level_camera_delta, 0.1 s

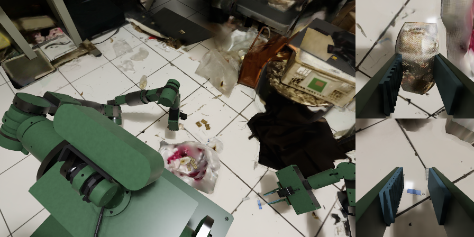R 367 836 145, -55 82 -14, -25 0 97, 28. L -8 855 489, 3 100 -5, -7 -5 -100, 33. Camera 974, 0 85 53, 100 0 0

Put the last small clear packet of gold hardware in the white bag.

R500500500500500500501 L537511426496508498494
